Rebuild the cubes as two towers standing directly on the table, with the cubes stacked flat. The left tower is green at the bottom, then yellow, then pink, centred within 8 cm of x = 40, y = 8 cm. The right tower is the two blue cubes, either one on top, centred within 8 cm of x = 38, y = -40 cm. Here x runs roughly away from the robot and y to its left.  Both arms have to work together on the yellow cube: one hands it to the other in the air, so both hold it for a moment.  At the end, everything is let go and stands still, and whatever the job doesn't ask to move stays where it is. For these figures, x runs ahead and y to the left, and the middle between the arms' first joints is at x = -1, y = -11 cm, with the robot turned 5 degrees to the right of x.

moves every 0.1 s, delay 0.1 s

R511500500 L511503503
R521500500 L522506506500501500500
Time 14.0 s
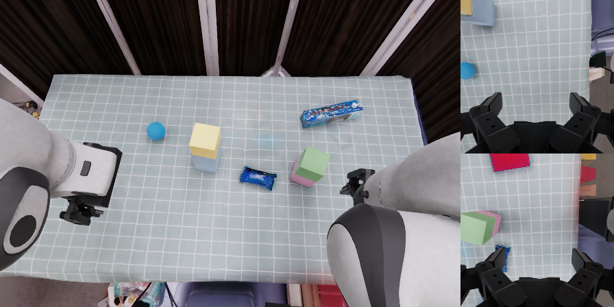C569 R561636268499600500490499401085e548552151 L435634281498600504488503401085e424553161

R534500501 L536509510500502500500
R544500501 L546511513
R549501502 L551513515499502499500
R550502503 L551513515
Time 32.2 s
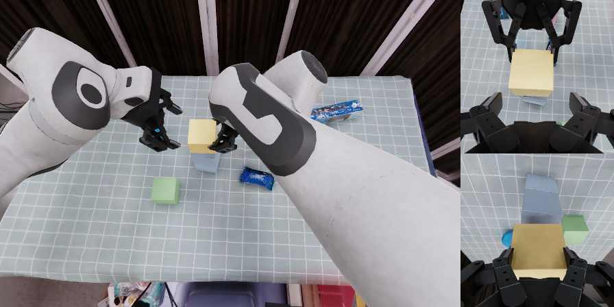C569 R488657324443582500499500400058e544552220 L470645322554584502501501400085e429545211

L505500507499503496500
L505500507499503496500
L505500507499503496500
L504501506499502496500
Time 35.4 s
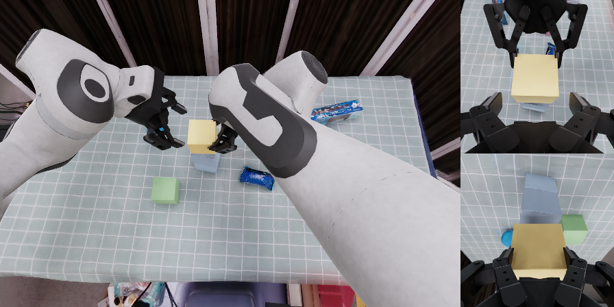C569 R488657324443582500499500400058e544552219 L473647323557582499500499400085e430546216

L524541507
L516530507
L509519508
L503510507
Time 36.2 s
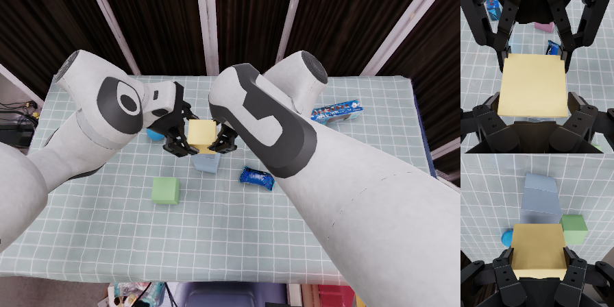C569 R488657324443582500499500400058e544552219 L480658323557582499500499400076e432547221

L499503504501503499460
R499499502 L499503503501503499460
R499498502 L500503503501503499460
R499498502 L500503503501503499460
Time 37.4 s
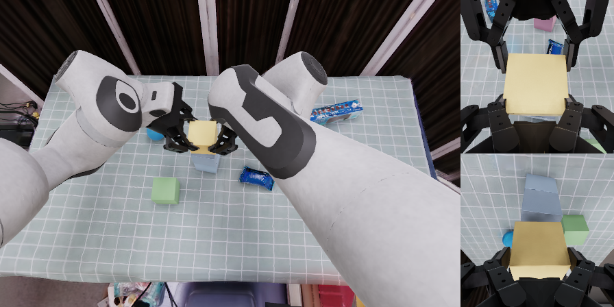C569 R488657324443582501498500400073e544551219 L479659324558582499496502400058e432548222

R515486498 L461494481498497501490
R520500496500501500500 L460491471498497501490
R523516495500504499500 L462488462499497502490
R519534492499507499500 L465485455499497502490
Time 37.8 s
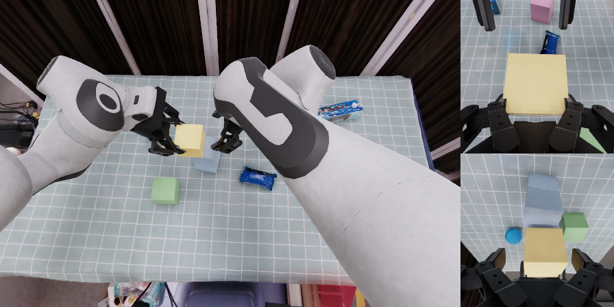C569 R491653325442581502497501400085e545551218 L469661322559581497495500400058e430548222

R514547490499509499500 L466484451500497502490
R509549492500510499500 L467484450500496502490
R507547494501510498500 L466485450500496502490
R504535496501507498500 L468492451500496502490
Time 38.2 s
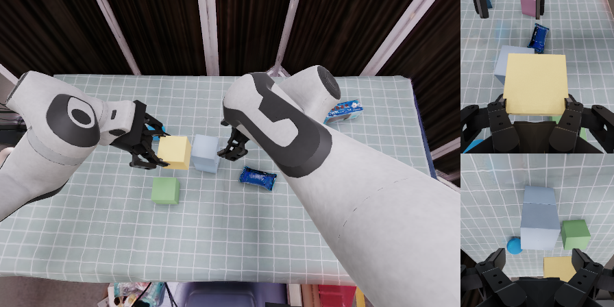C569 R495662323442581505489499401085e545551218 L459660312558581498495500400058e428545213

R502524498501504498500 L469499452500497502490
R502515499501503498500 L475512459499497502490
R501511501502502498500 L480523466499497501490
R501510500 L487530476499497502490
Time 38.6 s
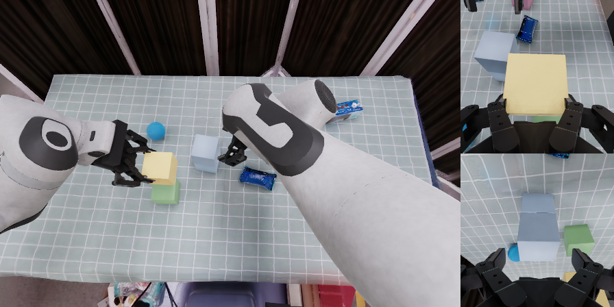C569 R495667322442581507486498401085e545552220 L451662303558581498496501400058e426544205

R501511500 L492531486500496502490
R501510499 L496528495500495502490
R500508499 L498524499501495501490
R500505499 L499520502501495501490
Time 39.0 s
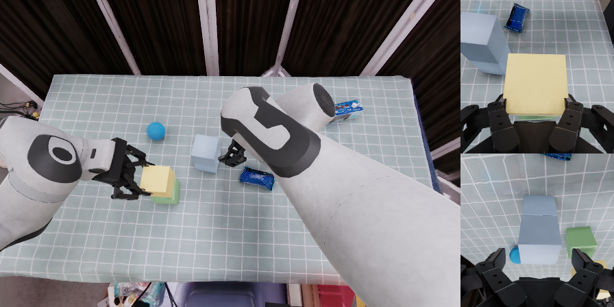C569 R495669322443582509485500401085e544552220 L448672296558581497495499400058e426545208

L500517502501495501490
L500513502500496502490
L501510502500496502490
L501508503500496502490
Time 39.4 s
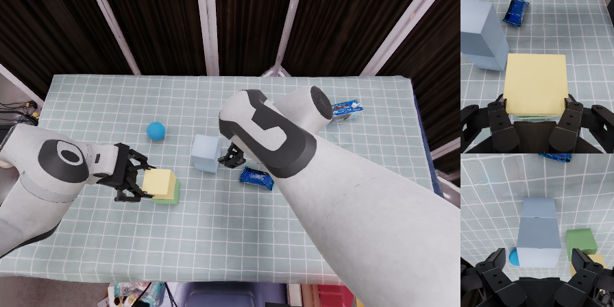C569 R495670322444582509484500401085e544552220 L448678296558581497495500400058e426545213

L502507504501495502490
L501507504501495502490
L501506504501495502490
L501504503500496502490
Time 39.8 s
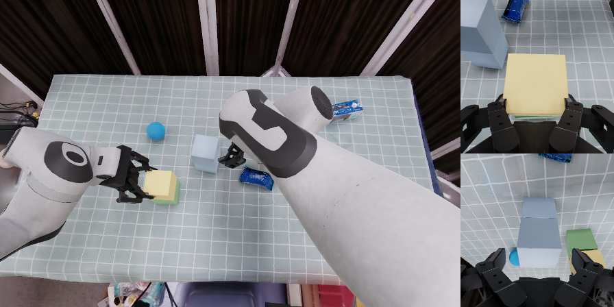C569 R495670322444582509484500401085e544552220 L448680296558581497495500400058e426546215

L501501503500496502490
L501499503500496502490
L501498504500495502490
L501498504501495502490
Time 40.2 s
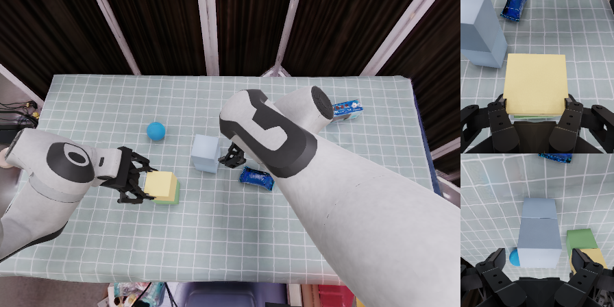C569 R496670322444582509484500401085e544552220 L448682296558581497495500400058e426546216

L501498504501495502490
L501498502500496501490
L500498499499497501490
L499498498
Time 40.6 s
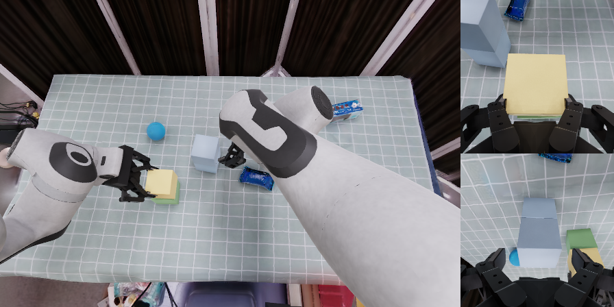C569 R496670322444582509484500401085e544552220 L448682297557582499497501400058e426546216

L499498498
L500497498
L500497498
L500497498
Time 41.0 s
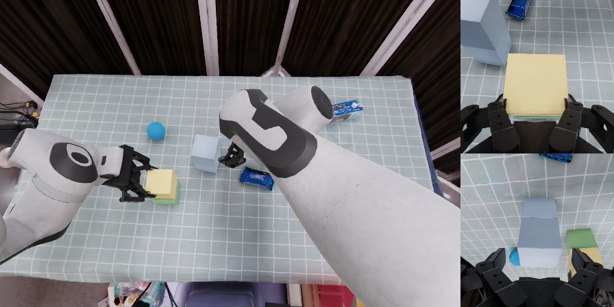C569 R495670322444582509484501401085e544552220 L448682297557582499499500400058e426546216

L500497498
L500498499
hold
hold
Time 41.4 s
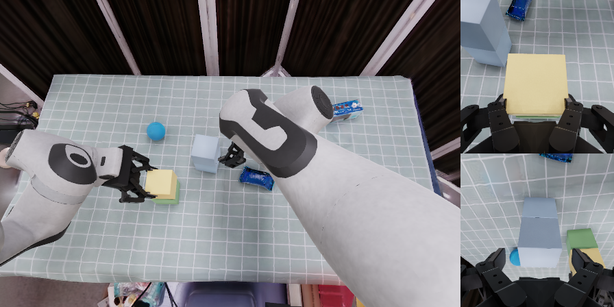C569 R495670322444582509484501401085e544552220 L448681297557582499499500400058e426546215

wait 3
R494506501
R488513503499501500500
R481525504499502500500
R476536507
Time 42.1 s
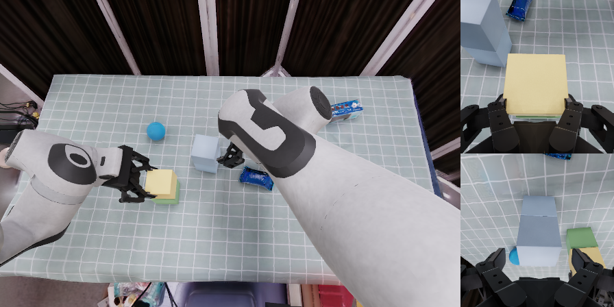C569 R494670322443582509484500401085e543552221 L448681297557582500499500400058e426546215

R475542509 L499500500500500500527
R476544511 L499500500500500500527
R484534511 L499500500500500500527
R492523511 L499500500500500500526
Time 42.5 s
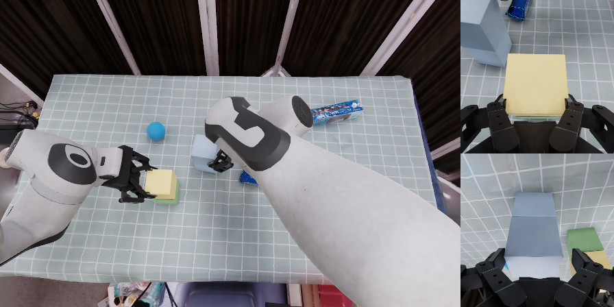C569 R487679321443582508483498401085e541555226 L448681297557582499499500400063e426546215

R498512510502502499460 L498488500500500500517
R502506508503502499460 L497477500500500500508
R502504507503502499460 L506467500
R502505505502501499460 L517460500
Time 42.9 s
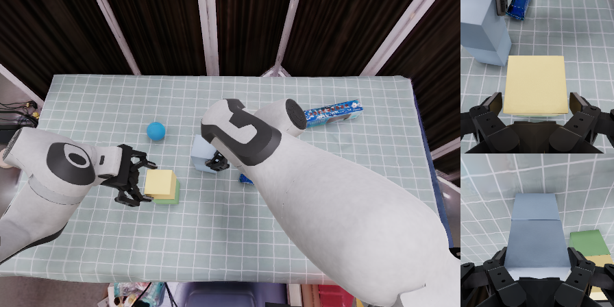C569 R486681322443582509483498402069e539557228 L448679297556583499499500400085e426545213

R507494501502501499460 L531467500500501499500
R513483497502501499460 L542477499500503500500
R525480490502500499460 L548488497500504501500
R536480481501499499460 L549494496500505502500
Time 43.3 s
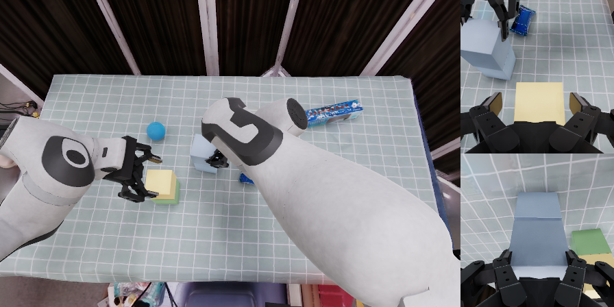C569 R487680323443581510482500402058e540556227 L455670298556583499498500400085e427544206

R545486471 L548497499501504503500
R550491466499497498490 L547497501501503503500
R550495464499496498490 L547496503501503503500
R549496463499495498490 L548495505502503502500
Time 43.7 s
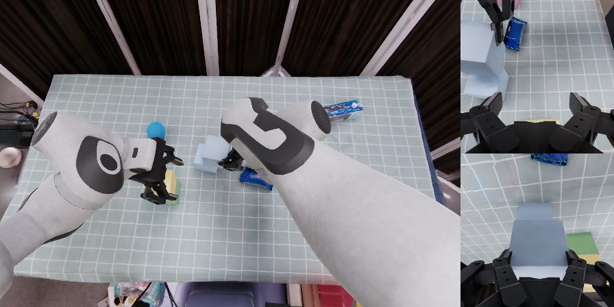C569 R497675318442581511482500402058e544552221 L469669295553585495492500400085e429544204

R547497464500495498490 L548496508502503502500
R547497464500495498490 L549498509502503502500
R547498464500495498490 L549501510501503502500
R547499464500495498490 L550505512500503502500
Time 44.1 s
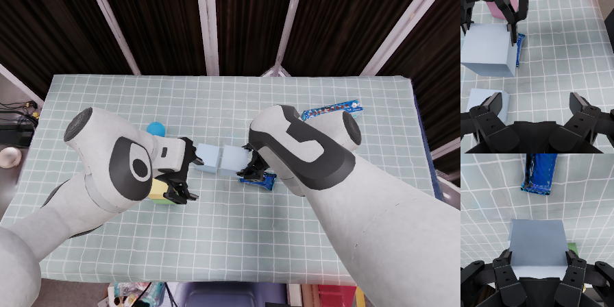C569 R510674310442581509485500401058e548549214 L483666295550587495487501401085e431544204

R547500464500496498490 L550509514500504502500
R546501464500496498490 L549511515500504502500
R546503465499496499490 L549514517500504503500
R545504465499495499490 L549515518499505503500
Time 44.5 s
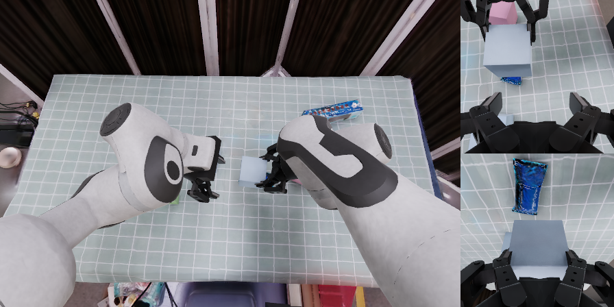C569 R522674302442581507488500401058e551547208 L496666296547588494483502401085e434545208

R546506466500495499490 L549516519499505503500
R545507466500496498490 L550517520499505503500
R545508466500496498490 L549519521500504503500
R544509466499496498490 L550520521500504503500
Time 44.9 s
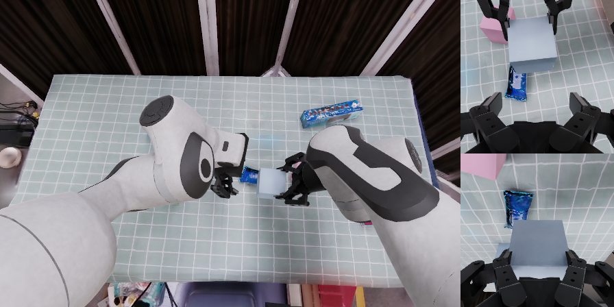C569 R535676294442581506491501400058e554546204 L509668299543590492478502402085e439547216

R543511466499495499490 L550521521500504503500
R543513467499495499490 L550522521499504502500
R540519469500495499490 L550523523499504502500
R538524470500496499490 L549525524499504502500
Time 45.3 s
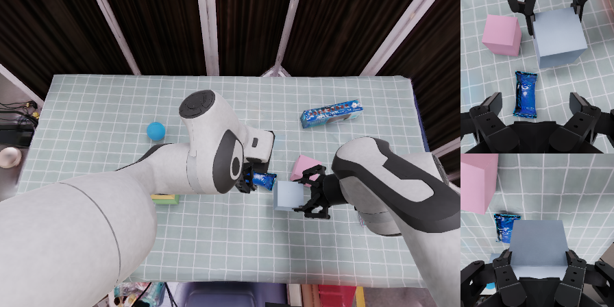C569 R547679286442581504494501400058e557546202 L522671302539591491474502404085e444550225

R532533474499496498490 L549526524499504502500
R528541477498496498490 L549527524499504502500
R522547482498496498490 L549527524499504502500
R517549488498497498490 L547527524499504502500
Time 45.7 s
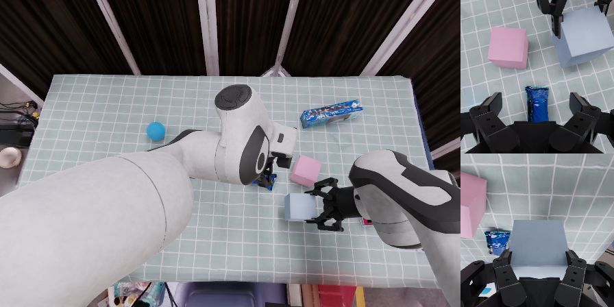C569 R555685279441581503497502400058e559546204 L534675306536593490469502405085e451556233

R513540493498498498490 L536523520499503501500
R510532498499499497490 L531522518499503501500
R509524502 L525520516498502502500
R508520504 L523518515498502502500
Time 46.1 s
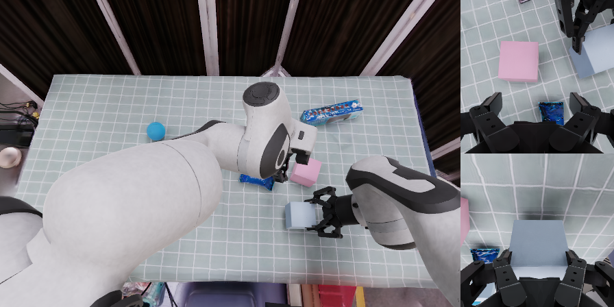C569 R557694276441581501499500400058e560549212 L544679310535593490466502406085e456561239

R507518503 L521517513498502502500
R506516503 L516515509497502501500
R506514502 L513515508497501501500
R505512502 L511514507497501501500
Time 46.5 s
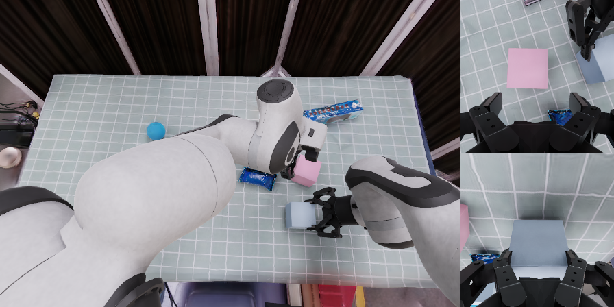C569 R558696276441581501498501400058e560550215 L550681313533594490464503407085e460566243

R505511502 L510514507497501501500
R505510502 L511514506497501501500
R504509502 L511514505497501502500
R504507501 L511515505497501502500
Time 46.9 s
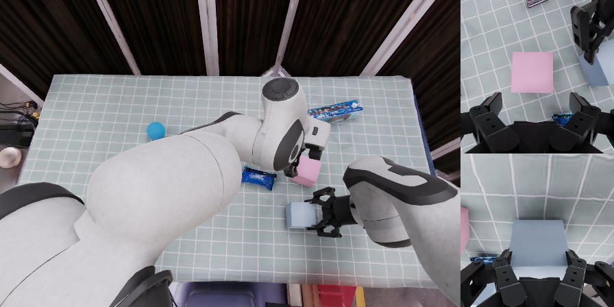C569 R558698277442582501499501400058e560550216 L553682314533594490464503407085e461568244

R503504501 L509514505497501501500
R502501500 L506513504
R502500500 L503512503
L501511502
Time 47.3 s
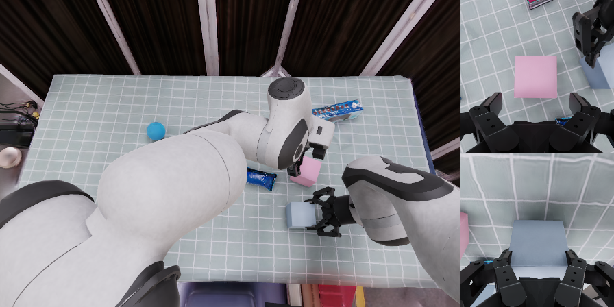C569 R559699277443582501499500400058e561551218 L555683315532594489463502407085e463569245

L501511502
L501511501
L501510502
L502507502
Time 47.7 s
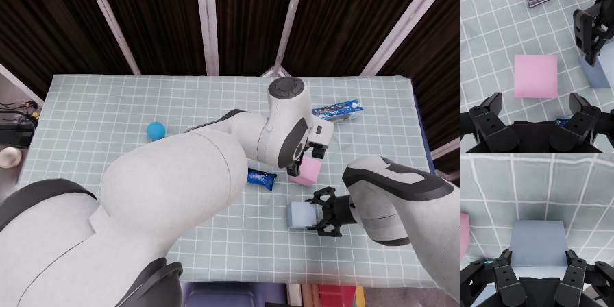C569 R559699277443582501499500400058e561551218 L555684315532594488463501407085e463570246

L502504501
hold
hold
L500497499
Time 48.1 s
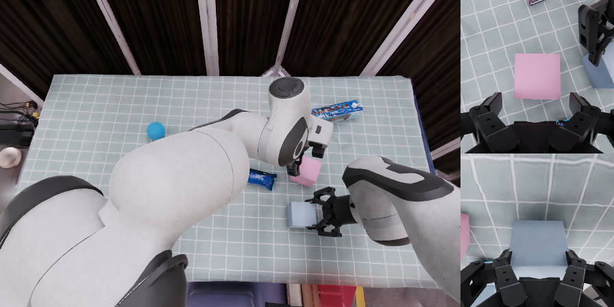C569 R559699277443582501499500400058e561551218 L556686316532594487463499407085e464572247

L499498499
L499498498
L498499498
L498499498
L498499498
L498499498
L498499498
L498499498
L498499498
L498499498
L498499498
L498499498
L499499499
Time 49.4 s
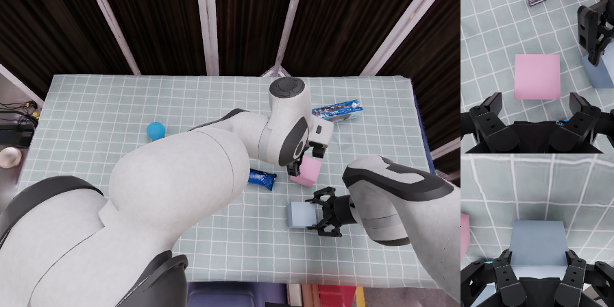C569 R559699277443582501499500400058e561551218 L556686315532594487463500407085e464572247

hold
hold
hold
hold
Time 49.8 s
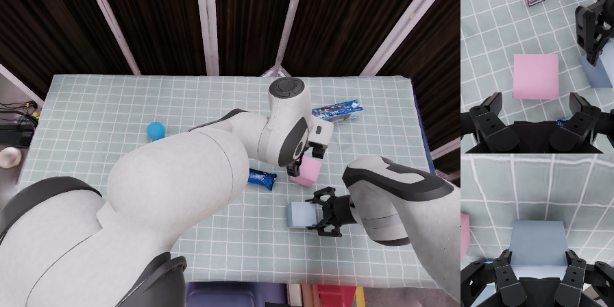C569 R559699277443582501499500400058e561551218 L555686315531594487462500407085e464572247

hold
R500499499500500500527 L507514500
R500499499500500500527 L513527499
R500499499500500500527 L516533499
R501489500500500500521 L521543500
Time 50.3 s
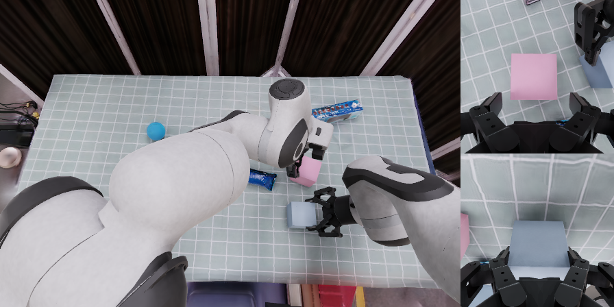C569 R559699277443582501499500400068e561551217 L556688314531594486462499407085e465572247

R502478501500500500513 L524549501
R502479501 L521539504
R502467501 L518527507
R501458499499502502500 L514514509
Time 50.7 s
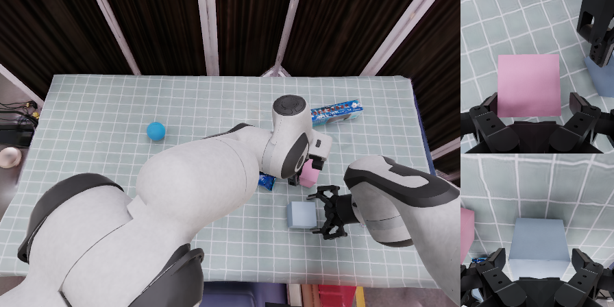C569 R560696277444583501501501400085e560549214 L558699311530594486462498408085e468577250

R501465499498502502500 L512506510
R501465499499502502500 L510502509502499499460
R501467497498502502500 L507502506502500499460
R500476496498502502500 L505504503501500500460
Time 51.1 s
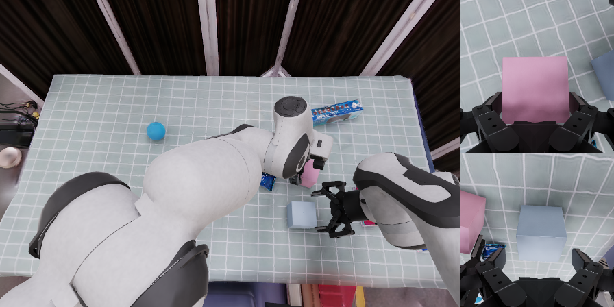C569 R561687278444583501501502400085e560547206 L560699312531594487462499407076e469579250

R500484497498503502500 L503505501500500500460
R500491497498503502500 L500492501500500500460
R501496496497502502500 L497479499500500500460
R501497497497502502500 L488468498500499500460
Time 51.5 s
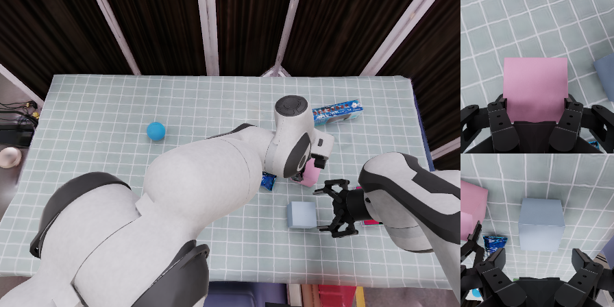C569 R560682278444583502501503400085e559546201 L561699313532594487462500407058e469579250

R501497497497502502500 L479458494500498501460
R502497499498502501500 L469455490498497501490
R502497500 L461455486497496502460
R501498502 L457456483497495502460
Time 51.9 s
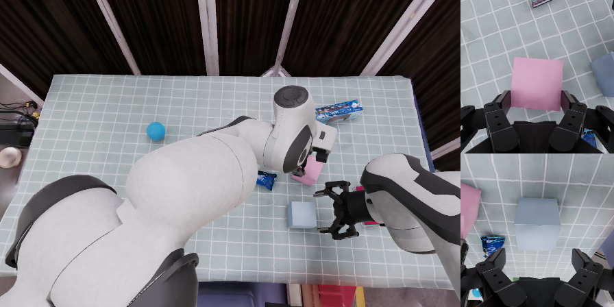C569 R561682276443582501499500400085e559546201 L559688315533594490463503407057e466574248

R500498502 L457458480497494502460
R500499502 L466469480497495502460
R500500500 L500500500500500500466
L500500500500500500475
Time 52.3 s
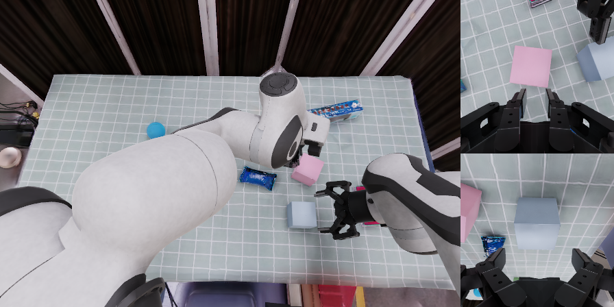C569 R561682276443582501499500400085e559546200 L551678315533594491465503406025e460565243

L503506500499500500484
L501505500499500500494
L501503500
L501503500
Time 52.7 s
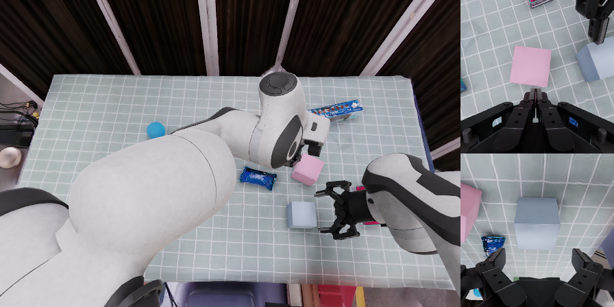C569 R561682276443582501499500400085e559546200 L550677315533594491465503406001e460565242

L501503500
L506509502499503500540
L511515503498506500540
L514518504498507501540
L513517503498507501540
